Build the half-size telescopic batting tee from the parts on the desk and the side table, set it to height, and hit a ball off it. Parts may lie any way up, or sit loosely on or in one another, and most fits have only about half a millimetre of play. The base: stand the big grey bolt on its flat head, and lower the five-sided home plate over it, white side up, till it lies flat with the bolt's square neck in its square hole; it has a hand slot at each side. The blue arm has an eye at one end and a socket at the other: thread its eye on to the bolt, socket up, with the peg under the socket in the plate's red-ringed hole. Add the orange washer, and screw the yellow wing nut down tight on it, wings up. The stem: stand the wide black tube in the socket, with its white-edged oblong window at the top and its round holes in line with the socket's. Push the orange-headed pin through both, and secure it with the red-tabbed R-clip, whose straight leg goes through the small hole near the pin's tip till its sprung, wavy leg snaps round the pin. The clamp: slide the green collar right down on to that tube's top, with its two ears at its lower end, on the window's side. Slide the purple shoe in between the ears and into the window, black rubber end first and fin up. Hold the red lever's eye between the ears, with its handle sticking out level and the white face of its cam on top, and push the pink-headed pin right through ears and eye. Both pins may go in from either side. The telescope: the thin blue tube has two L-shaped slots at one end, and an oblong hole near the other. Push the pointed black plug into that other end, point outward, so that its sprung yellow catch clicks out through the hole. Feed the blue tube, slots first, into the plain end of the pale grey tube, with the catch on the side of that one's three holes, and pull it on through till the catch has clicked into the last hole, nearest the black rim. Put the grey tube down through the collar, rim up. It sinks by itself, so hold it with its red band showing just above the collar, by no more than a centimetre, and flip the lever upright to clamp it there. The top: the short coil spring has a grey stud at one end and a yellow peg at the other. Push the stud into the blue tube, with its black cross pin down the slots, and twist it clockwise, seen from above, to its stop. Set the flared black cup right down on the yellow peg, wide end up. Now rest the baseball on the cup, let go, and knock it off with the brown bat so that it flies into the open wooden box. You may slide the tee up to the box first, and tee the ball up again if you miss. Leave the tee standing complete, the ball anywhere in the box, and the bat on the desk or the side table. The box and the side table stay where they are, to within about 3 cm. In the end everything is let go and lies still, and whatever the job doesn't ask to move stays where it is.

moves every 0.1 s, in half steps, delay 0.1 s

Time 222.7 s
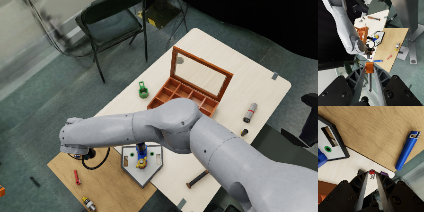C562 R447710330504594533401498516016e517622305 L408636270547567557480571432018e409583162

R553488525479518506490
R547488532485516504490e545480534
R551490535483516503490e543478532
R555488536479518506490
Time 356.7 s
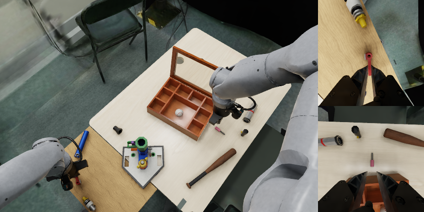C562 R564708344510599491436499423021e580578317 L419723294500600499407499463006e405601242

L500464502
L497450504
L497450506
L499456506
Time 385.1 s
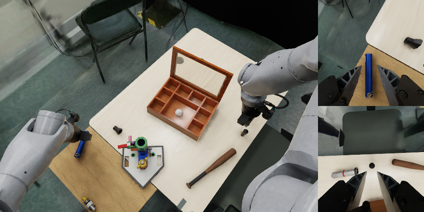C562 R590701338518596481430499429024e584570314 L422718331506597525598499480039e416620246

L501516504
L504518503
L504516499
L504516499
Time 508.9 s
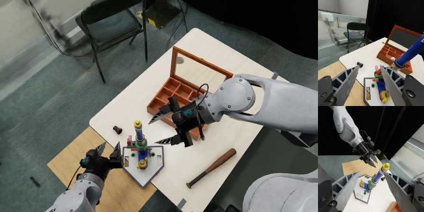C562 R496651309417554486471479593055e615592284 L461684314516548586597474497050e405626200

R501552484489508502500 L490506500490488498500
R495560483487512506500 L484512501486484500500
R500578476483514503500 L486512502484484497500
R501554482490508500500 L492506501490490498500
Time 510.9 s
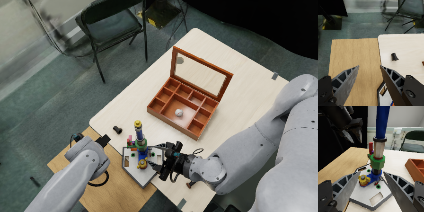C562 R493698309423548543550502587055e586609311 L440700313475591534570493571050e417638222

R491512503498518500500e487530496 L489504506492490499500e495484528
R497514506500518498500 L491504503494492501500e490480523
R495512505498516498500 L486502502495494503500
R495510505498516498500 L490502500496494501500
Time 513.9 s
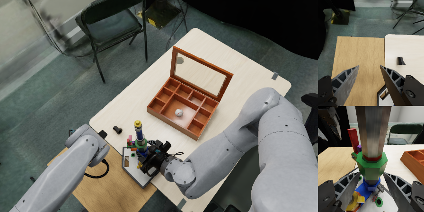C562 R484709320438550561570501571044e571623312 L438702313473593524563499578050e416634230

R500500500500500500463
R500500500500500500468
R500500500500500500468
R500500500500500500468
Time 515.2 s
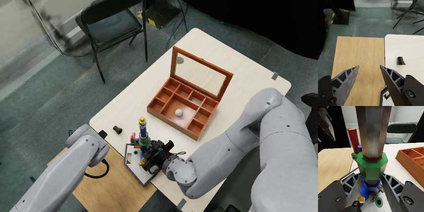C562 R488709323442550564575501566033e573622311 L438702313473593524563499578050e416634230

R543500532500516500490
R541500531500518498490
R541500531500518498490
R527500519500510500490
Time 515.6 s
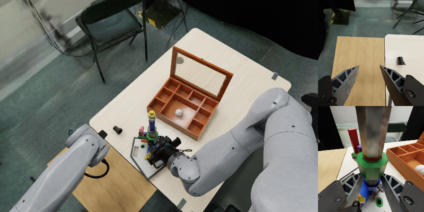C562 R495709328450551570582501558033e576621311 L438702313473593524563499578050e416634230

R524500516500510500490
R525500519500510500490
R527500521502510498490
R520500516502508498490
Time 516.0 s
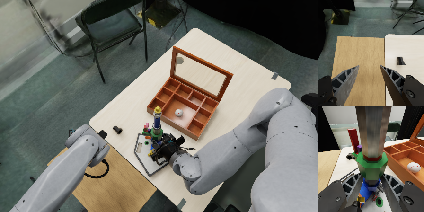C562 R499709331454551573585502553033e578621310 L438702313473593524563499578050e416634230

R516500513500506498490
R516500513500506500490e514502492
R520500514500508500490e514502492
R520500514502508498490
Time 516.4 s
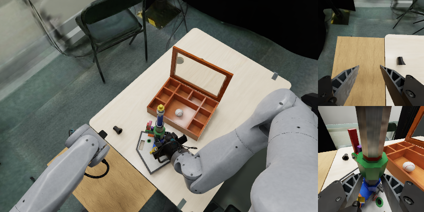C562 R501709333457551574587502549033e579621309 L438702313473593524563499578050e416634230

R520500514502506498490
R514500511
R509500508
R505500505
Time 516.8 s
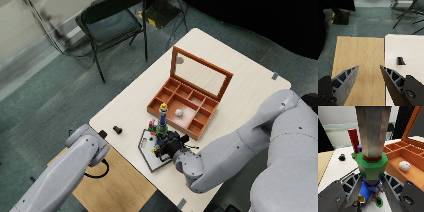C562 R504709334459551576588501547033e580621309 L438702313473593524563499578050e416634230

R505500505
R505500505
R505500505
R505500505
R504500503
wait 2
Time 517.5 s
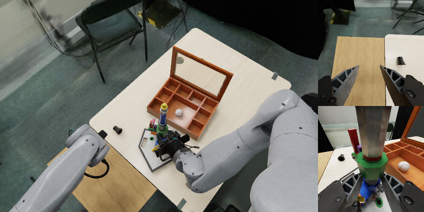C562 R504709334459550576588501547033e580621309 L438702313473593524563499578050e416634230

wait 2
R500500500500502500516
R500500500500502500516
R498500500498500500514
R495500495
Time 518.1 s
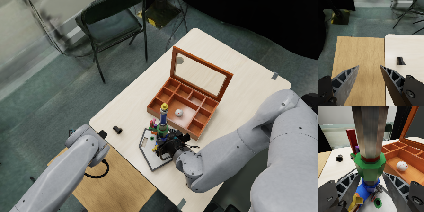C562 R505709335461550577589500545047e580621309 L438702313473593524563499578050e416634230

R494500497
R494498497
R494498497
R494498497
R494498497
R494498497
R494498497
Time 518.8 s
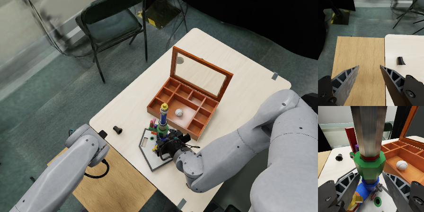C562 R505709335461551576589500545048e580621309 L438702313473593524563499578050e416634230

R496500499
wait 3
R504494490 L508502512
R507488481 L518506523
R515484472 L535508545
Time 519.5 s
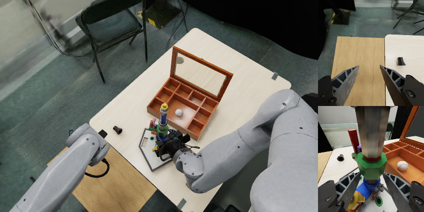C562 R505708334460551576589501546048e581620309 L438702314472593523563499578050e417634232

R518482469 L545510556e532492562
R514488476 L537506543e521484552
R512492480 L531504544
R512490480 L536510551
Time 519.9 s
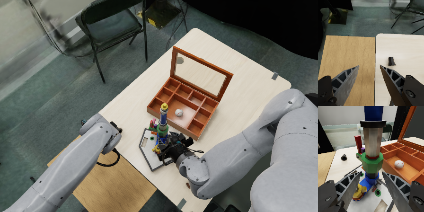C562 R507705330460550576589501546048e583619308 L445704323473593524563499578050e423633241

R511492482 L544510552
R508498489 L537508543
R505502495e512504490 L530506536e530484540
R505502495e512506490 L527504531e524482537
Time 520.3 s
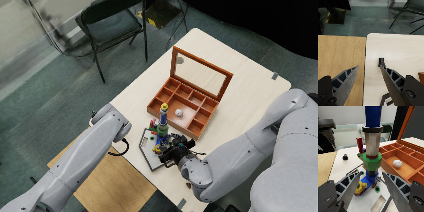C562 R508703327460551576589501546048e585619308 L452706332473593523563499578050e430632249

R505502495 L518502527
R503502496 L517502521
L512502512
L510500510
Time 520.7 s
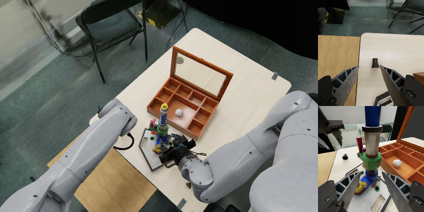C562 R508703327460551576589501546048e586619307 L455707337472593524563499578050e434630254

L510502512
L514502513e509486518
L514502513e509484518
L509498516
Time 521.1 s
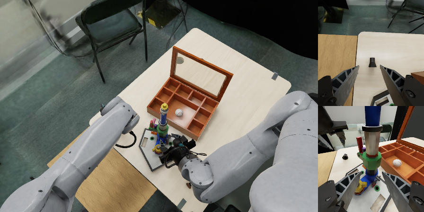C562 R508703327460551576589501546048e586619307 L457708338473593523563499578050e436629256

L509500510
L508500503
L504500501
L504498501
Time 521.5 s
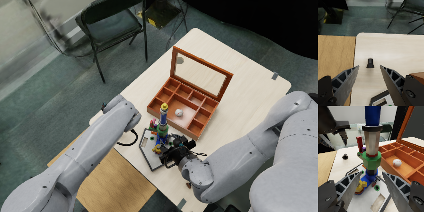C562 R509703327460551576589501546048e586619307 L457708340472593524563499578050e438628258

L504498501
L504500501
L504500501
L504500501
L504498501
L506498501
L504500501
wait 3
L499516504500502498488
L495532505500500498488
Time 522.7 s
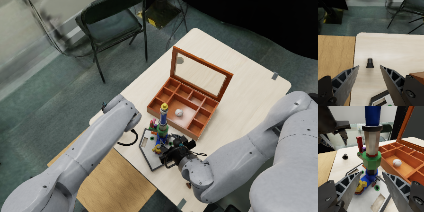C562 R509703327460551576589501546048e586619307 L457708341473593524563498578048e438628258

L489544502498498500492
L493544503
L493538503
L496526501
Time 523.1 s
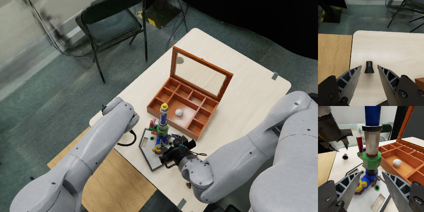C562 R509703327460551576589501546048e586619307 L456715342473593524563498578039e441629259

L498520500
L498520502
L498520502
L498518500
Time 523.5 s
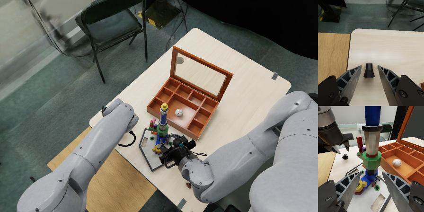C562 R509703327460551576589501546048e586619307 L455719343473593524563498578039e444630260

L500514500
L498514500
L498514500
L498512498
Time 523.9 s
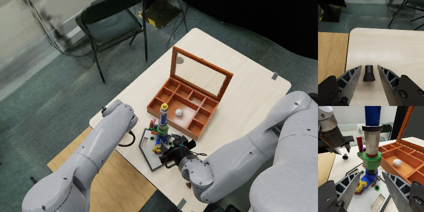C562 R509703327460551576589501546048e586619307 L454722344473593524563498578039e446630260

L502508498
L502504498
L502504498
L503502496
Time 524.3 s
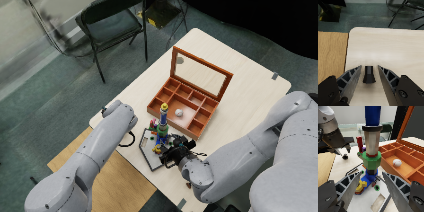C562 R509703327460551576589501546048e586619307 L454723344473593524563498578039e447630261

L503502496
L501502496
L499504496
L499504496
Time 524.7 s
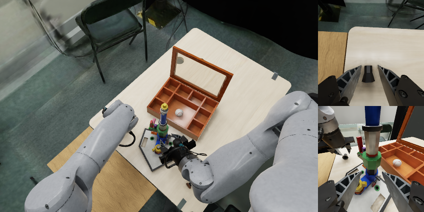C562 R509703327460551576589501546048e586619307 L454723344474593524563498578039e447630261

L499504496
L498504498
L498502498
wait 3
L500502498502500500461
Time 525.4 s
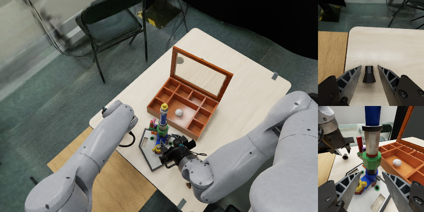C562 R509703327460551576589501546048e586619307 L454723344473593524563498578039e447630260

L500502498500500500461
L498502498500500500475
L498502498500500500482
L498502498500500500482
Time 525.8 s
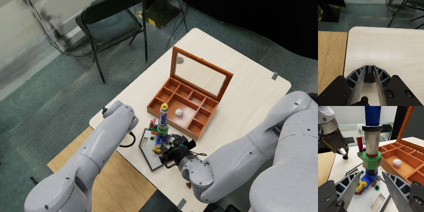C562 R509703327460551576589501546048e586619307 L454723344473593524563498578018e447630260

L498502498500500500482
hold
hold
hold
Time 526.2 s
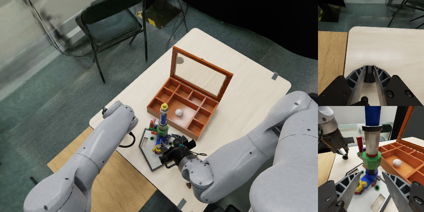C562 R509703327460551576589501546048e586619307 L454723344473593525563498577018e446630260

hold
L498492500
L498482500
L500464502
L499448506
L499448508
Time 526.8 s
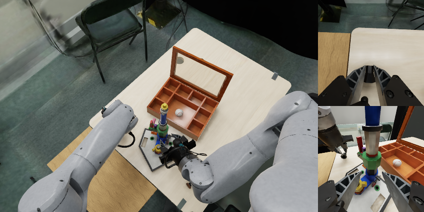C562 R509703327460551576589501546048e586619307 L454719342473593524563499577018e444630259

L499454506
L499472506
L499486506
L499494504
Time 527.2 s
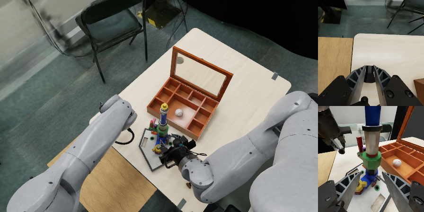C562 R509703327460551576589501546048e586619307 L454713343473593524563498577018e440628259

L499496504
L499496504
L499496504
L499494504
L499494504
L499496504
hold
L502496502
L502496502
L502496502
R505492495502494498500 L507482495499496494490
R508482489505486497500 L515468486500490488490
R519468485505478493500 L520446475502484478490
R523456484508472491500 L528434464499480471490
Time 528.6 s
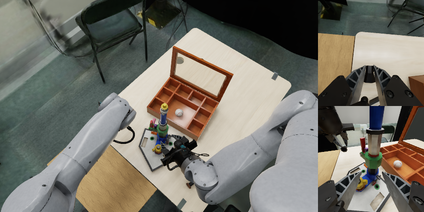C562 R509701324455550574585498553048e589616306 L456708341478595523559494581018e437628257

R529448483510470490500 L531428461499478469490
R534446481510470490500 L535430461499478467490
R533446483510470490500 L535432459499478467490e450488471
R535446486510470490500 L533434459499478467490e450482471
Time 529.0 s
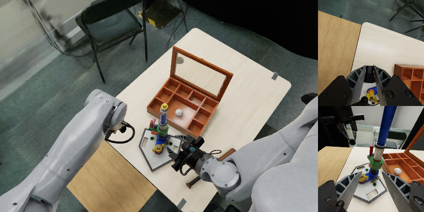C562 R513691319441550564569490572048e601604300 L464694332497598519542484589018e428628251

R532446493510470490500 L529434462501478472490
R530446501510472488500 L530436465499476469490
R525444510512472488500 L536438468499478467490
R519440518512470490500 L535440474499478467490e468486474
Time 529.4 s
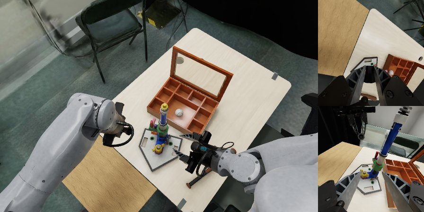C562 R517682314431552550547481586048e614591286 L471681325516597519522477595018e420627245

R516442525512470490500 L538442482499478467490e471484479
R513442531514472490500 L528442491501478472490
R506442536514470490500 L535442496499476469490
R503442541512468490500 L539446497499476469490
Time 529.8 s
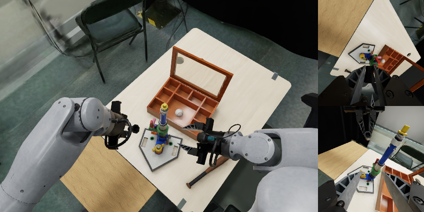C562 R518671317424555535524472593048e619582272 L479669321535591523500476597018e416626241

R497444552512468490500 L540446503499478467490
R494444560514468492500e496500513 L541446507499478467490
R488442559514468492500 L544448516499476467490
R487446555512466490500 L547448520499478467490e553552497
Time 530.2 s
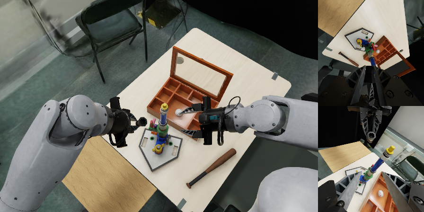C562 R518660325421558520498465594048e620582271 L487658322550582529478479595018e419631238

R487446555512468492500 L547450524498478465490e565558501
R484446556512470492500 L553448525498478463490
R486458544509476495500 L548452526500476465490
R486468534509482497500 L547458524499478467490
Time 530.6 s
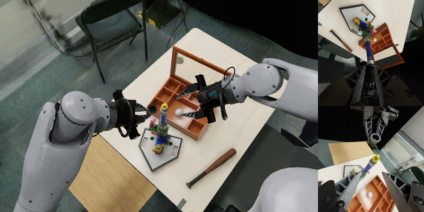C562 R516651334423563506475461588048e618584278 L496648327562569538459487590018e429640238

R493484517504490499500 L532474514499488480490e563536499
R494490509 L526480513499490482490e565532499
R497496504 L530476515500488478490
R498496502 L528480515499488482490
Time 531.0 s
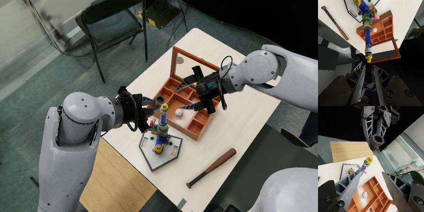C562 R515648337423564503469459586048e616586282 L502642331568559545448495585018e441647238

R498496502 L517486507500492490490
L513498506500494490490e542516493
L513506508500494490490e549520488
L515504505498496489490
